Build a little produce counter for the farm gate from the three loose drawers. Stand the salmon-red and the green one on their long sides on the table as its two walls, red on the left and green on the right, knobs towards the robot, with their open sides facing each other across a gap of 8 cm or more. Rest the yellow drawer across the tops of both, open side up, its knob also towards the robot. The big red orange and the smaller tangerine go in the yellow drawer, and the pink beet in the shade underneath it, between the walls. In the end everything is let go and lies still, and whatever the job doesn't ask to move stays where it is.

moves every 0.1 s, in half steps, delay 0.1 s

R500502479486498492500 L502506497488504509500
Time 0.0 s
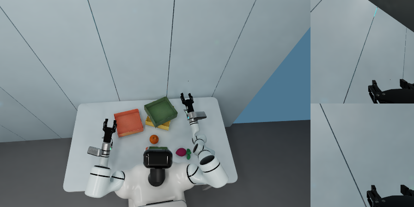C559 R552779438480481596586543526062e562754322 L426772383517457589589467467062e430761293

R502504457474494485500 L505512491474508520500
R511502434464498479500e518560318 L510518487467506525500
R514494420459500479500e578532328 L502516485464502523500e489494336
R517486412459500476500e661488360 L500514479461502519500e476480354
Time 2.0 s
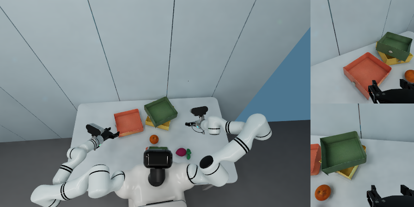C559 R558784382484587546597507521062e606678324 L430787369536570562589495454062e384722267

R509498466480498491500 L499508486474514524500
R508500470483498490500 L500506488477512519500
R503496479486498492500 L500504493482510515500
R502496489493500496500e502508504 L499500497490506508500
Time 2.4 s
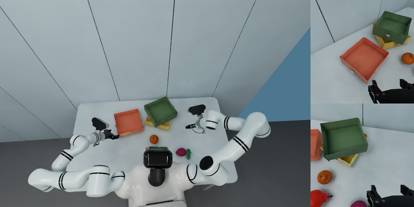C559 R559784375489594533597503524062e604675325 L430789366529585545585499447062e380715281

R501498491495500497500e506514501 L500500496493504508500
R508506482491500495500 L498504492490504508500
R506504482491500495500 L499504495490504508500
R499500490495498497500 L499502497491504507500
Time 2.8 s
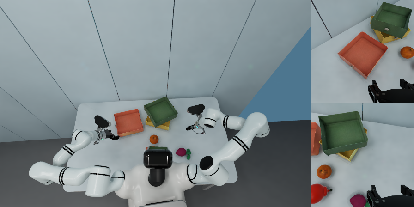C559 R559783372492596528597501524062e604676326 L430790365526589538583500445062e380712288

R499500490495498497500 L500502496491504507500
R502500489493498496500 L499502497491504507500
R501498491495498497500 L499502497491504507500
hold
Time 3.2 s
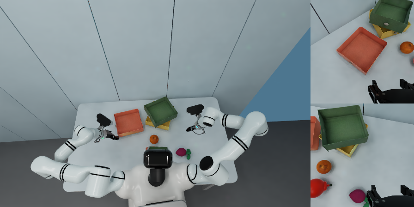C559 R559784370494597524597500525062e603675327 L430791364522592532582500443062e381711293

hold
hold
hold
L498510503501514505500
L498516508503530511500
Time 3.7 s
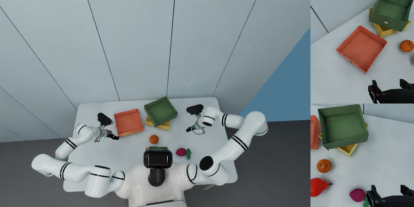C559 R559783370494597524597500525062e603675327 L430791364521593530580501440062e381711295

L501518514504536514500
L503518515504536514500
L504518514504536514500
L504518514504536514500
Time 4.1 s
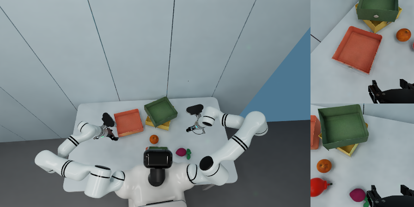C559 R559783370494597524597500525062e603675327 L429795366519594527562510422062e382712299

L503518515504538514500
L503518515503536515500
L503518515503536515500
L503516515504538514500
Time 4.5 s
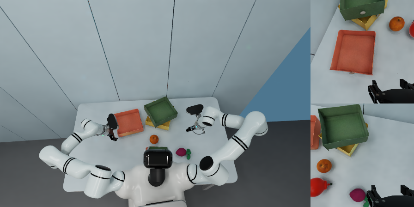C559 R559783370494597524597500525062e603675327 L429799368516596524538517409062e384713305

L501516514504536514500
L503518515504536514500e515516522
L503518515504538514500e516518521
L503520515502536513500
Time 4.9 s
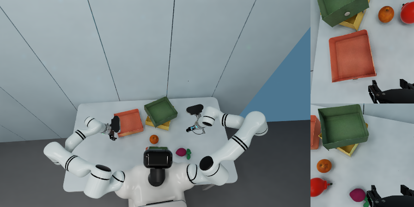C559 R559783370494597524597500525062e603675327 L429802371512597523510522403062e387714309

L501518514502536513477
L503516515504538514477
L502516517504538514485
L502518517502536513500
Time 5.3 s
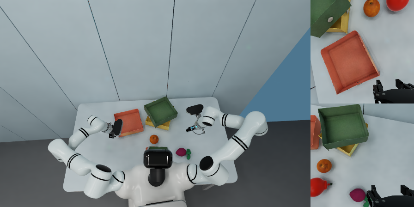C559 R559783370494597524597500525062e603675327 L428806374508597522481523405040e390716313

L501516519502536513500
L502516517502538513500
L503516518504538514500
L503516518503536515500
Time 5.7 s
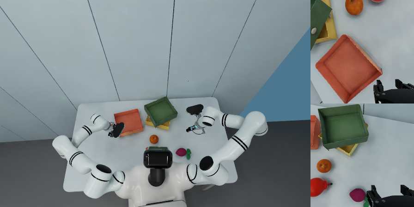C559 R559783370494597524597500525062e603675327 L427810377504598521454521414039e393717317

L502516520501536514500
L502514520502538513500e519514516
L502514517502536513500e516516512
L503516515501536514500
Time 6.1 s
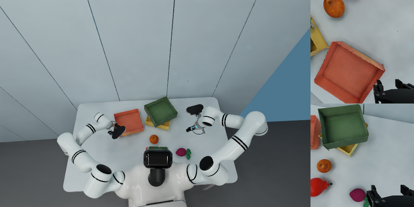C559 R559783370494597524597500525062e603675327 L426813381500598522430516430039e396718321

L502516517501538514500
L502514520502538513500
L501516519502536513500
L502516517502534513500
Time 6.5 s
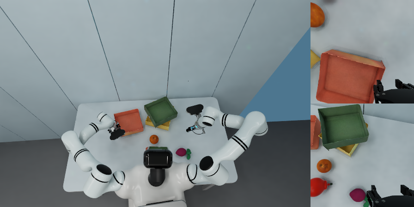C559 R559783370494597524597500525062e603675327 L426816384496597523413508452039e399719323

L505510512500522507500
L505508507500512504500
L503510506501510503500
L504512505501510503500
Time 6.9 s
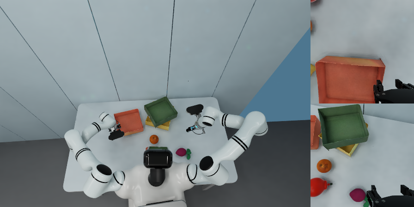C559 R559783370494597524597500525062e603675327 L426819386494597524407503465039e401720325

L502512504501508503500
L502512504501508503500
L503512506501508503500
L502508504501508503500
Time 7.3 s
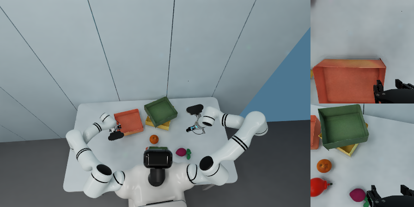C559 R559783370494597524597500525062e603675327 L425821387493597525405501470039e402721325

L503504502
hold
hold
hold
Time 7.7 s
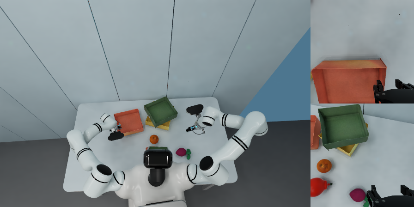C559 R559783370494597524597500525062e603675327 L426822387493597525404500472039e402722326

L503504499
L502510501
L502512501
L501512498
L501512498
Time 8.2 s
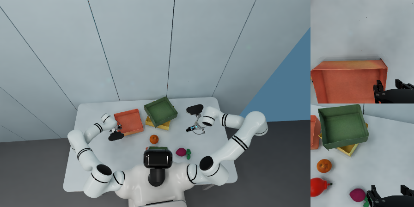C559 R559783370494597524597500525062e603675327 L426823387493596525404500473039e403723326

L500514500498500499500
L500514500
L503510499
L503510499498500499482
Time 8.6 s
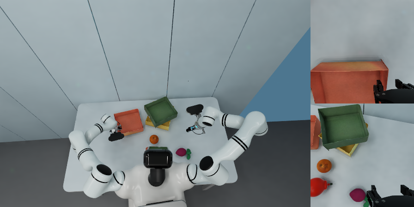C559 R559783370494597524597500525062e603675327 L425826387493597525404500473039e404724326

L501510498498500499482
L503510499500500500489
L504512500
L502514501
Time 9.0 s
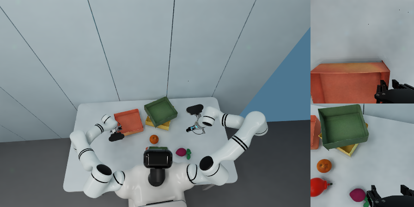C559 R559783370494597524597500525062e603675327 L426828387493597524404500473022e405725326

L500512500
L501512498
L501512498
L501514498
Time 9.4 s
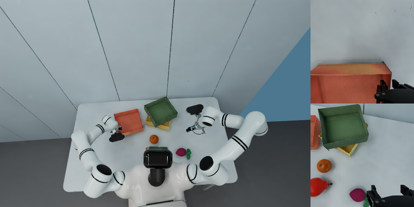C559 R559783370494597524597500525062e603675327 L426830387493597524404500473022e406726326

L500514500
L501514498
L503510499
L501506498500500500478
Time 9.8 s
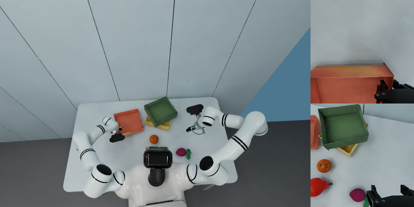C559 R559783370494597524597500525062e603675327 L426833387493597524404500473022e407728326

L500504500500500500478
L500504500500500500488
hold
hold
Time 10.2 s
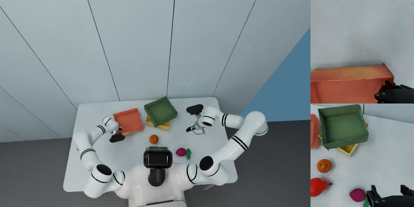C559 R559783370494597524597500525062e603675327 L426833388493597525404500473002e407728326

L500500500
hold
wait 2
L500474500
L500448500
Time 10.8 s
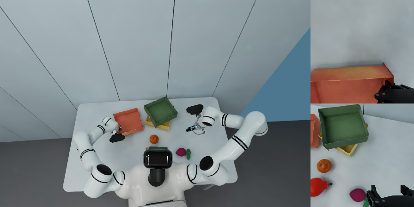C559 R559783370494597524597500525062e603675327 L426832387493597524404500473002e407727326

L510444492502488501498
L518456473502476501498
L514478480502486501498
L499492497
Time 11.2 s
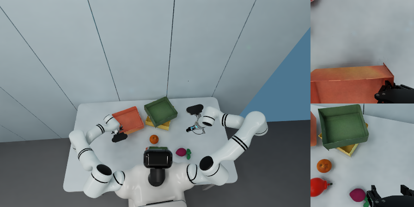C559 R559783370494597524597500525062e603675327 L429824383491597523407501463002e404723326

L494498503
hold
hold
L514500480500484500498
L529504459499468502498
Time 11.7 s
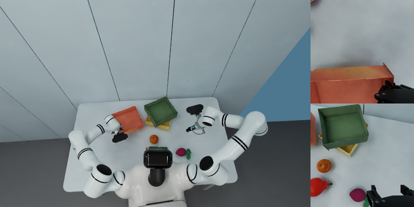C559 R559783370494597524597500525062e603675327 L428823383490597524409500459002e404724326

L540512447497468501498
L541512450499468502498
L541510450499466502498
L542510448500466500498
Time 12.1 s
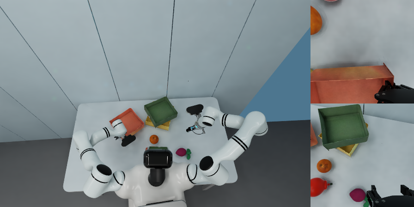C559 R559783370494597524597500525062e603675327 L435825373483597519423499437002e408728327

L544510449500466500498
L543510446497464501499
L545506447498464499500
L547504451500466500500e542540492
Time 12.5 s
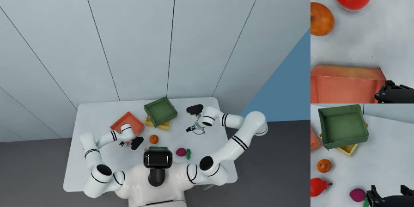C559 R559783370494597524597500525062e603675327 L442827362478597514443499418000e415734327

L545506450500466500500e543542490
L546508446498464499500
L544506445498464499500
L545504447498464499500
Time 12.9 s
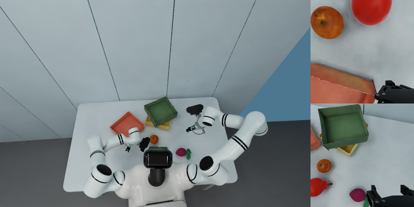C559 R559783370494597524597500525062e603675327 L450828353475597508468499405000e423741326

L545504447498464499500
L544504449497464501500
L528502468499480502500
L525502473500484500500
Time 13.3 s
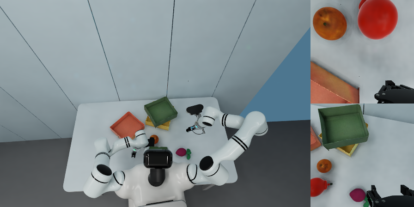C559 R559783370494597524597500525062e603675327 L458829343474597500493499400000e430746324

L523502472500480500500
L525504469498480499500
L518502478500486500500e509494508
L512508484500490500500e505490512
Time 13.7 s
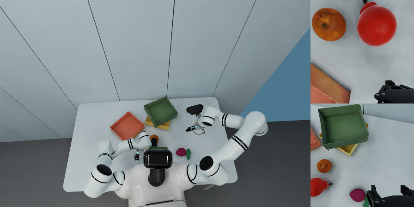C559 R559783370494597524597500525062e603675327 L462829338474597497507499400000e434748322

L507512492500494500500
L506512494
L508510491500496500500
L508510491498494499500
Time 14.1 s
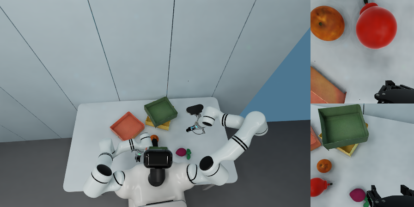C559 R559783370494597524597500525062e603675327 L464831336474597496511499401000e435747324

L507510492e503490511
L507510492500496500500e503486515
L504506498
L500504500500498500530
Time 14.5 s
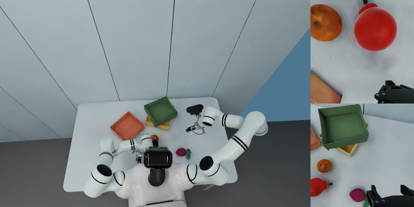C559 R559783370494597524597500525062e603675327 L465833334474597495514499401000e436746325

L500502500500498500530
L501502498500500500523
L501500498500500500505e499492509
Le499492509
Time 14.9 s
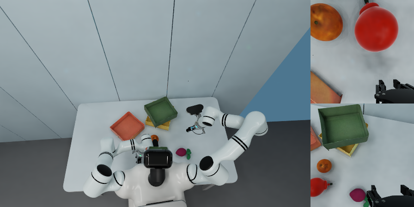C559 R559783370494597524597500525062e603675327 L465833334474597495515499401029e436746325

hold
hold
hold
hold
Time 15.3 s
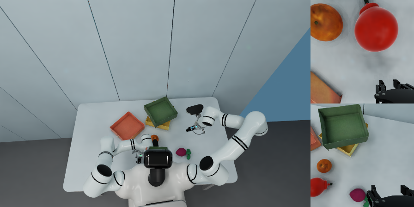C559 R559783370494597524597500525062e603675327 L465833334474597495515499401029e436745326

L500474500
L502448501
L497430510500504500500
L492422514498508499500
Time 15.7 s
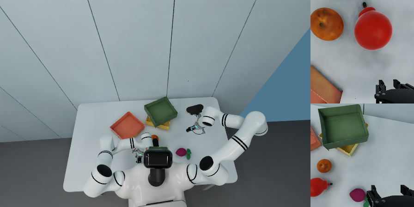C559 R559783370494597524597500525062e603675327 L466827334475597495515498401029e435743327

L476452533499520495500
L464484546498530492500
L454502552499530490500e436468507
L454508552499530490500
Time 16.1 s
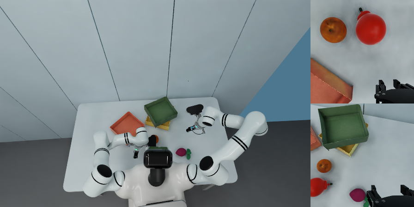C559 R559783370494597524597500525062e603675327 L462819341479598497497496400029e428737330

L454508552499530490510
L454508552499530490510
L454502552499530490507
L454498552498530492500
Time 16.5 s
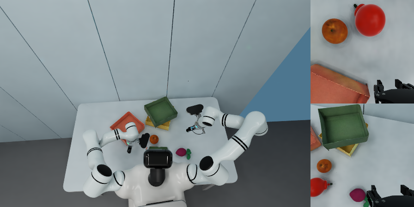C559 R559783370494597524597500525062e603675327 L453820351486599500471496404038e417732330

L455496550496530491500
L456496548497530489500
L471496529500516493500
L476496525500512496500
